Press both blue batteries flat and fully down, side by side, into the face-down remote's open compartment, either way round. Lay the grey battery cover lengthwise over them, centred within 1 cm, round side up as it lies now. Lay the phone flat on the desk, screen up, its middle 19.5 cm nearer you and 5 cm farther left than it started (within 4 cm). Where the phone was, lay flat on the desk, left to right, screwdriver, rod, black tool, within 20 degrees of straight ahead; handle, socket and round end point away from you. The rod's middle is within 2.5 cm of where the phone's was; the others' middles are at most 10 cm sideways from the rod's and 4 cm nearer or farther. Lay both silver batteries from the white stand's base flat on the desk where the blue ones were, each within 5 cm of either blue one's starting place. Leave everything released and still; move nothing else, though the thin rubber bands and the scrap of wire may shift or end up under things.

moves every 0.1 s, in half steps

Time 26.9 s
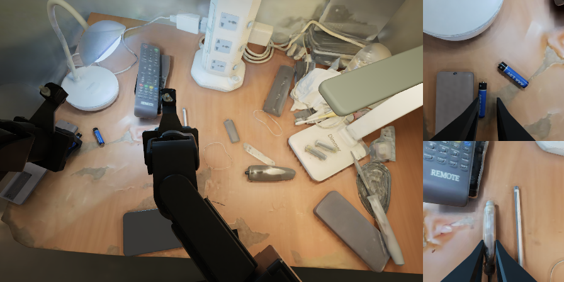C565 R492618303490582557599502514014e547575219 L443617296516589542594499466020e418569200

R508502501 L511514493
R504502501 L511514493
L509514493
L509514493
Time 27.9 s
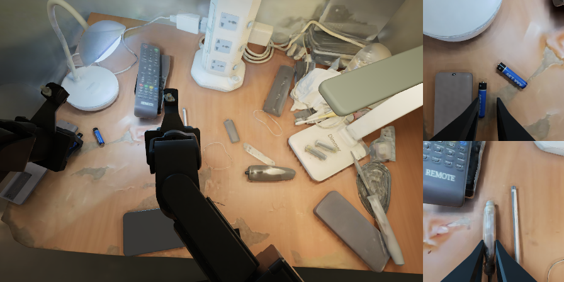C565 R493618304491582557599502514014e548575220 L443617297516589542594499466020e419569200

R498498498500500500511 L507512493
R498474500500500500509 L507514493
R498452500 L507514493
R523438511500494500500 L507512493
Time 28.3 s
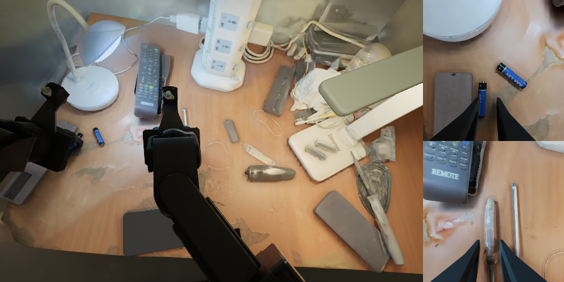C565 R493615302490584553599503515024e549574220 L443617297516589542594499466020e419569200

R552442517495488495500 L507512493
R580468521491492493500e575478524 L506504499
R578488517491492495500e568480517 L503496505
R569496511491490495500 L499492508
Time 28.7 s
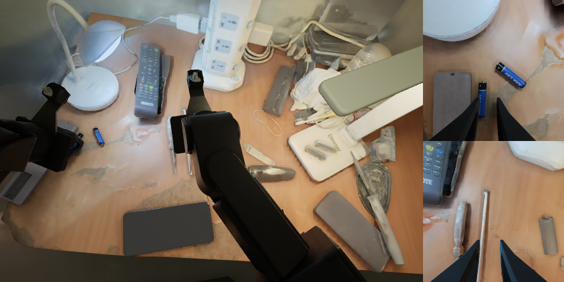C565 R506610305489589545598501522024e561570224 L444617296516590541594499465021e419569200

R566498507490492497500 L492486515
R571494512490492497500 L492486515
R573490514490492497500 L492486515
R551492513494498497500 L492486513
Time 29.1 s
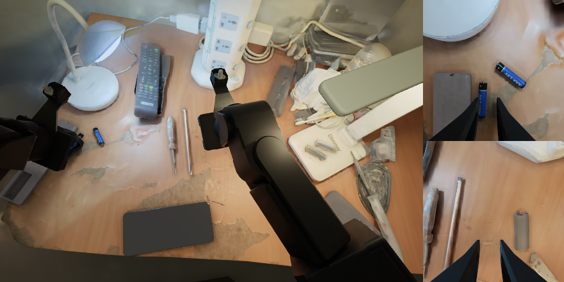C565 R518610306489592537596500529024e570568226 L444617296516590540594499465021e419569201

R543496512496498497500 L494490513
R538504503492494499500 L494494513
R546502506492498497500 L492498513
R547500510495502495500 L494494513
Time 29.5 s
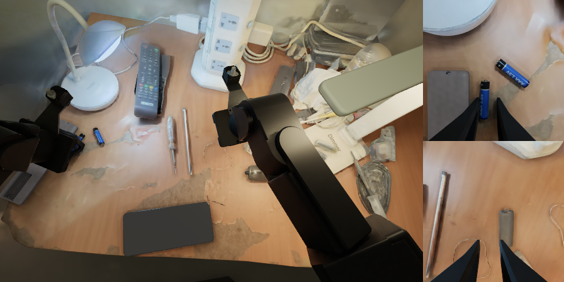C565 R525610307489594532595500532024e574566227 L443620296516591538594498465021e419569201

R529506508 L496484518
R515512506498498500500 L496486516
R516516504e509488507 L496488516
R521514507496502497500 L494490515
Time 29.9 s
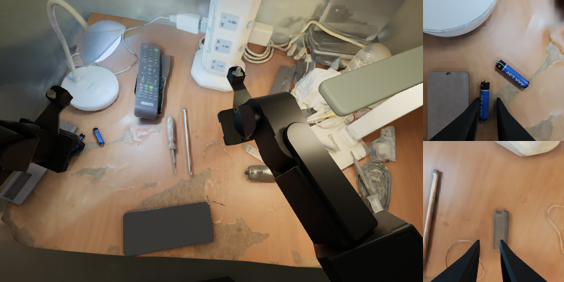C565 R526612308487594530594502533024e576564227 L443620296516591539594498465021e419569201

R525512507497500494500 L494492515
R518512504 L494494513
R514514502 L494494513
R512510500 L494494513
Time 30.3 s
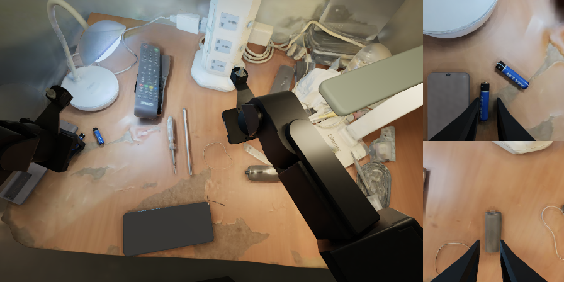C565 R529613309489595530594501533024e576563228 L444620296517590540593498465021e419569201

R510506499 L494494513
R508502499 L494494513
R506502499 L494494513
R506502499 L494494511
R506502499 L494494511
R504502501 L494494511
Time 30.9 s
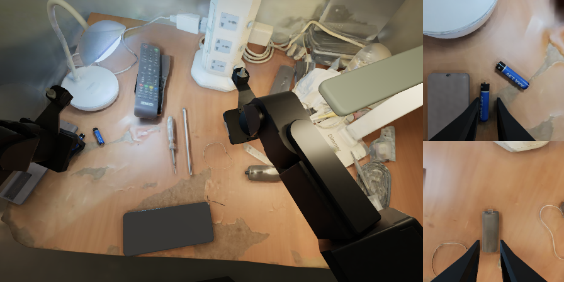C565 R529614309489595530594501533024e576563228 L444620296517590540593498464021e419569201

L494494511
L494494511
L494494511
L494494511
L494494511
L494494511
L494494511
R500498500500500500521 L494494511502496502479
R500498500500498500521 L494494511502496502479
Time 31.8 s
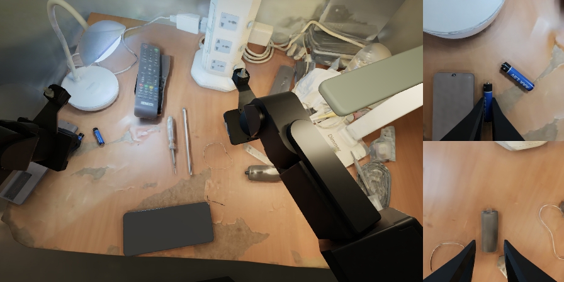C565 R530614309489595529594500533034e577563228 L442620297515590541594500466009e419569201

R498498500500498500511 L503494508500500498491
R502500500 L503494508500500498491
R502500500 L506474501500500500491
L511452493
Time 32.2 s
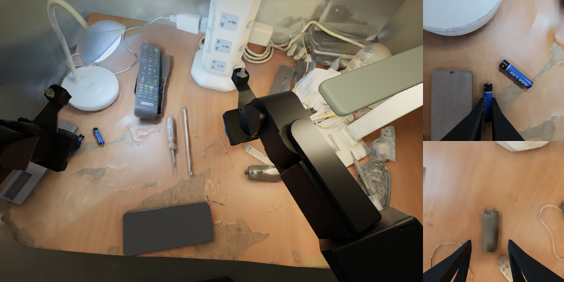C565 R530614309489595529594500534045e577563228 L443619295515592537594499466009e419569200

L493442481
L469432478509500495491
L437436473510496497491
L419446471512494502491
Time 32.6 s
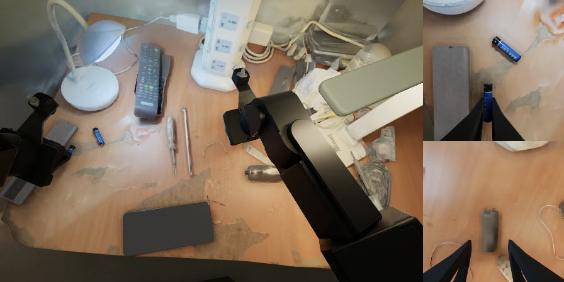C565 R530614309489595529594500534045e577563228 L440615287517592536594496465009e414572193

L430456464510498501491
L439458461510500501491
L438454467512498502491
Re505490505 L441454476512498502491
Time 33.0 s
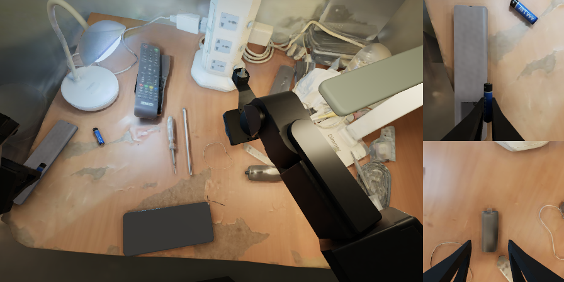C565 R530614309489595529594500534045e577563228 L431614278517592536594496465009e407574183

Re505490507 L454458484510498501491
R501506506 L463466491508498501491
R493514509502502500500 L466472495510498501491e466480483
R493522507 L466476497508498501491e468480485
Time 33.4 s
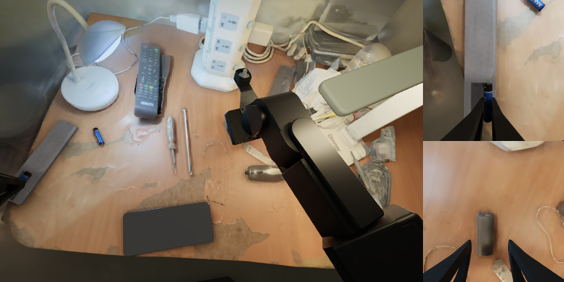C565 R531615310490595530594500533045e577561229 L426613273519591537594494466009e403573178

R486520502500502500500 L466480495505500507491
R482512500 L485476506508500503491
R484510500 L492480511508500501491
R488514500 L496480518508500501491
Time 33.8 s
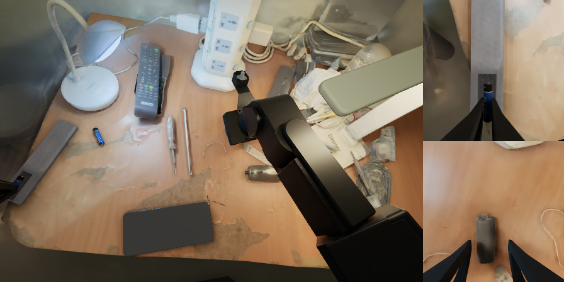C565 R530618311490595530595500532045e575561230 L423615271517591537594496466009e400572176

R488516502 L494486515506498501491
R486516500 L490490517506498503491
R486514500 L490494515e491488509
R488510498 L494488513e491486509
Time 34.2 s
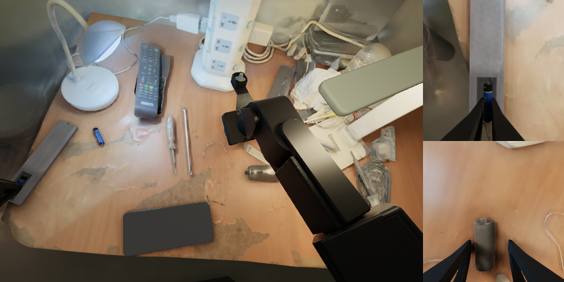C565 R530620312490595531595500532045e574561230 L424616272517591538594497466009e400572176

R488508496 L490480513
R489508494 L486476516
R489508494 L486476516
R489508494 L486476516
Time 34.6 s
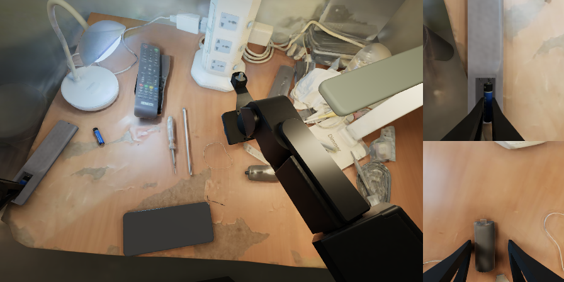C565 R530620312490595531595500532045e574561230 L424617272518591538594497465009e400572176

R489508494 L486476514
R489508494 L488478514
R489508494 L488478514
R491506495 L494484511
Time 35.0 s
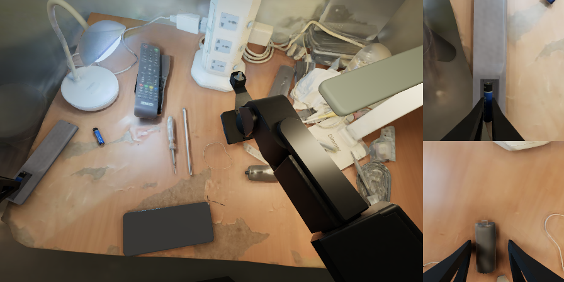C565 R530620312490595531595499532045e574561231 L423615273517590540594498466009e400571177

R493504495 L497490506
R495504495 L498496502
R492504497 L500496502
R495504495
R495504495
R495504495
R495504495
R495504495
R494504497
R495504495
R495504495500500502476 L500498500500500500514
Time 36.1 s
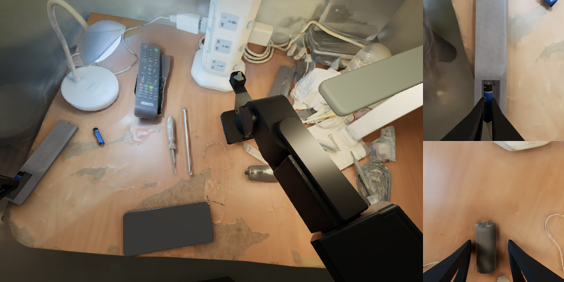C565 R530620312490595531595499532045e574561231 L423614273516590540594498466009e400571177

R495504495500498502476 L500500500500500500507
R502504498500500500488 L500500500500500500505
R514504500
R512504500
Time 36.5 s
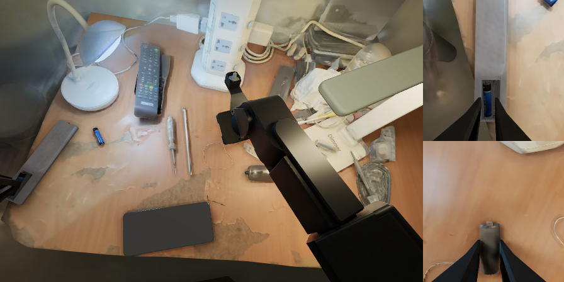C565 R527620312489594531594500533023e573561231 L423614273516590540594498466016e400571177

R510504499
R512474504
R513446508
R488434502504504501500
R456432494506506503500
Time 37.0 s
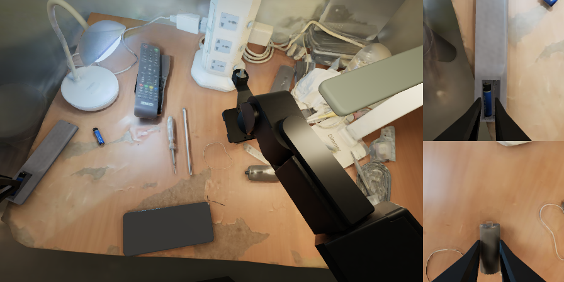C565 R529615309493596528596499528023e574561230 L423614273516590540594498466016e400571177

R427448484507498505500
R415470474508494503500
R418482467506494501500
R419482469506494503500
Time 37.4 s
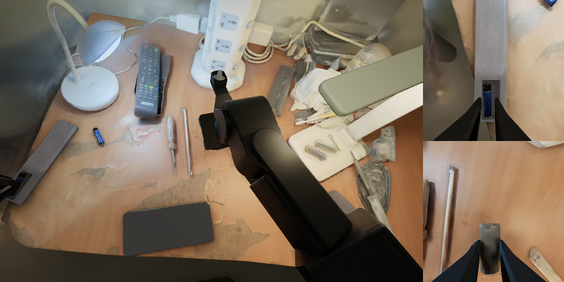C565 R517612303492595529596500528023e569564229 L423614273516590540594498466016e400571177

R423476473506496503500
R423476473506496501500
R421478471506494501500
R423480469504494503500
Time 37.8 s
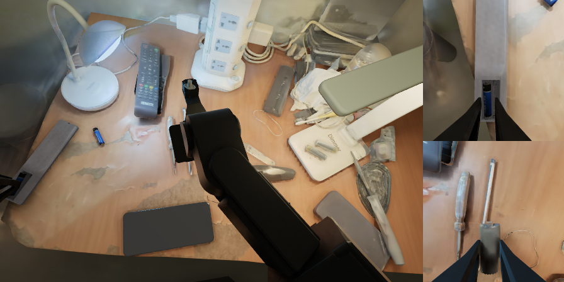C565 R504611296492595529596500528023e562567228 L423614273516590540594498466016e400571177

R425480470504496503500
R427480472506498501500e461494507
R423480469506496501500e460492509
R423476469504494503500
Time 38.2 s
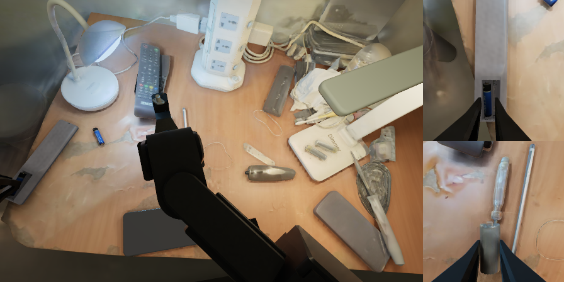C565 R492612288492596528596499528023e555568227 L423614273516590540594498466016e400571177

R421472473505496505500
R423474473508496503500 Le492492501
R425478470504496501500 Le492492501
R428482468e453482508
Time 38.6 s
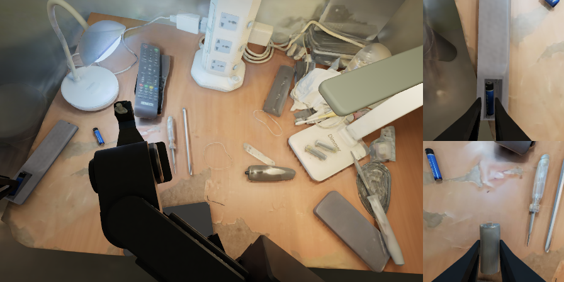C565 R478610281491595529596500528023e546568226 L422614273516590540594498467016e399570177

R429486472e452478510 L506500503
R440486482506496499500 L507500507
R456480496506498503500 L505500507
R473498506 L505500505
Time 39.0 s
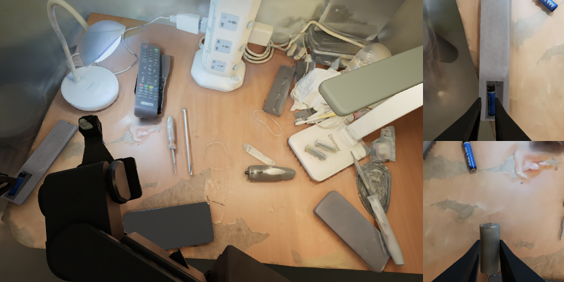C565 R468611275491595529595500530023e539567226 L422613274516590540594498466016e399569178

R488512516e488482513 L504506503
R494518513e490480513 L505506505
R497504520507498495500 L505506505
R495496522 L506508503
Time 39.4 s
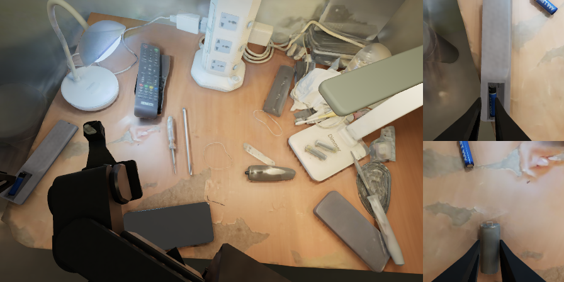C565 R468617276491595529596500529023e537566226 L421612275516590541594499466016e398569178

R488494514 L508510503
R488494514 L508510503498500500500
R490496515 L509508505
R492496515 L510508503
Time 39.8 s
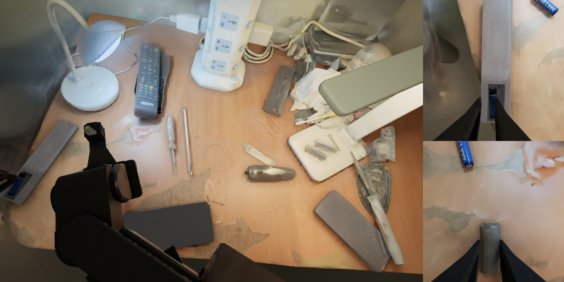C565 R467620277492595530595499530023e536565226 L421612276515590541594499466016e399569179

R490494511e494482513 L510508503
R495492509e496482514 L508508501
R502492512 L508508501
R498488512 L506508501
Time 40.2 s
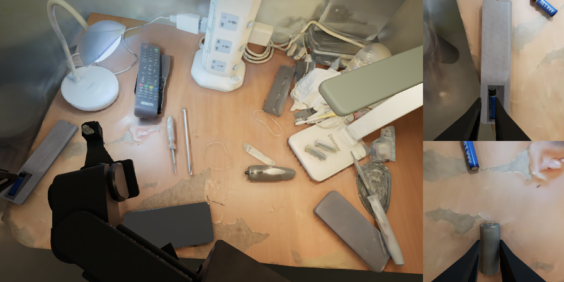C565 R466620277490595529595501530023e535564227 L422612276515590541594499466016e399569179

R498488512 L508508501
R500488512 L506506501
R500488512 L504504501
R501490510
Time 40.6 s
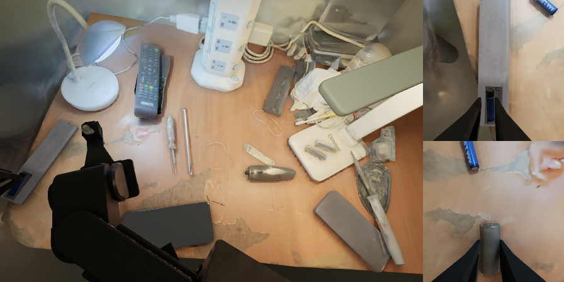C565 R466620278490595529595500530023e535564227 L422613276516590540594499466016e399569179

R501492508
R499492508
R497494504
R500494502
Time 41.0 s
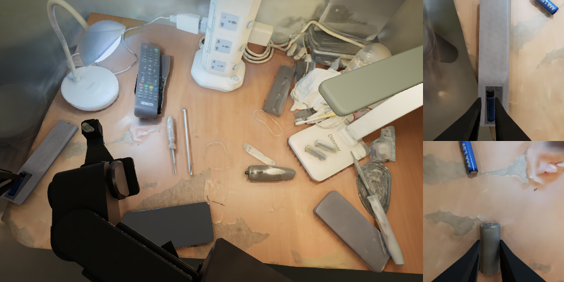C565 R466619278491595530595500530023e535563227 L422613276515590540594499466016e399569179

hold
hold
hold
R498498502500500500534 L500500500502500500490
R498498500500500502534 L500500500502500500490
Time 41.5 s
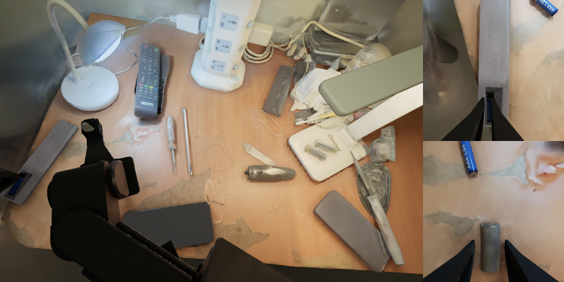C565 R466619279491595530595500530045e535563228 L423613276516590540594499466005e399569179

R498498500500500500520
L500500498500500500505
R500478500 L500500498500500502505
R502454500
